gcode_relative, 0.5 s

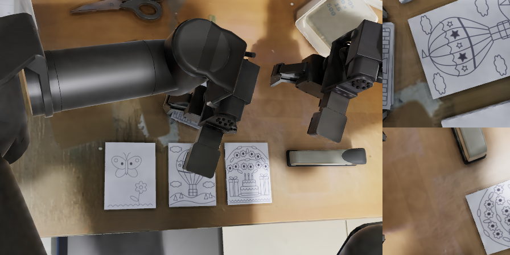R 338 -211 46, 0 0 -100, 36 93 -1, 105. L 292 -13 -9, 0 0 -100, 34 94 0, 105. Camera 147 200 706, 17 -27 -95, -4 -96 27

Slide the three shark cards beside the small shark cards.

T1 G91 G1 X0.0 Y0.0 Z0.0 A0.0 B0.0 C0.0 S106.6
T2 G91 G1 X-0.2 Y-0.4 Z5.1 A0.0 B-0.2 C-0.2 S87.5
